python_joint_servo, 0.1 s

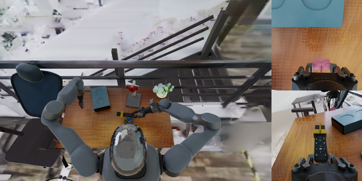R joints 16 38 -74 95 66 -5 -41, 412 5 112, -6 86 -50, 98 -4 -20, 37. L joints -44 -45 104 -59 -25 22 74, 528 474 73, -15 17 -98, -96 -25 10, 44. Camera -94 -32 1268, 55 1 -84, -1 -100 -1
right.servo_j([0.279, 0.665, -1.286, 1.665, 1.154, -0.089, -0.719])
right.gripper.move(0.037)
left.servo_j([-0.763, -0.794, 1.822, -1.025, -0.433, 0.377, 1.291])
left.gripper.move(0.044)

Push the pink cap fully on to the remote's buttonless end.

right.servo_j([0.211, 0.710, -1.276, 1.533, 1.207, 0.027, -0.813])
right.gripper.move(0.000)
left.servo_j([-0.816, -0.765, 1.844, -1.091, -0.529, 0.348, 1.283])
left.gripper.move(0.000)
